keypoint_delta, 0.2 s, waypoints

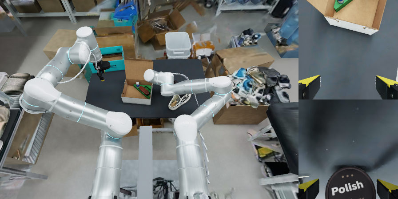R 218 1227 940, 58 74 34, -50 -1 87, 85. L -409 996 857, 0 100 0, 12 0 -99, 85. Camera 1266, -2 85 53, 100 2 0

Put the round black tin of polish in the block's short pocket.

R501499500502501496498502504 L500500500500500495499501504
